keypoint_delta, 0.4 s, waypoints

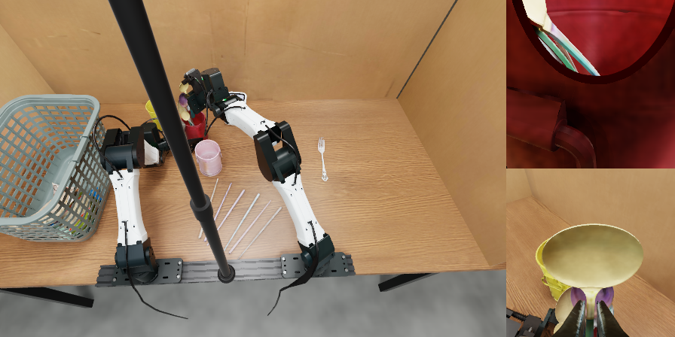R -229 644 736, -73 37 57, 62 1 79, 7. L -235 821 713, 79 15 60, 61 -2 -79, 89. Camera 852, 1 84 55, 100 -1 0

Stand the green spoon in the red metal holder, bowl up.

R501556488504508502494507491 L500501499497500509501498499
